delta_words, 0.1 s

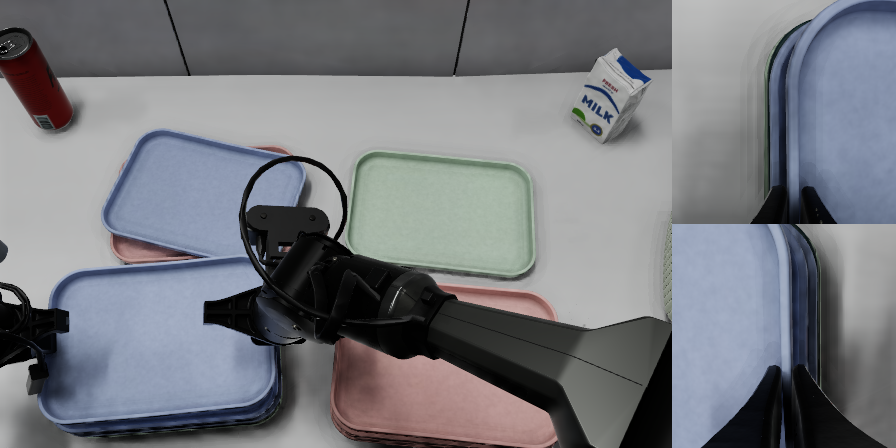R -76 633 248, -25 94 24, 97 24 9, 4. L -310 635 226, 22 95 22, 96 -25 10, 5. Camera 724, -1 87 50, 100 1 0

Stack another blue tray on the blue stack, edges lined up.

R right 3 down 10 near 1 tipaway 0 close 4 L right 2 down 9 tipaway 0 close 5
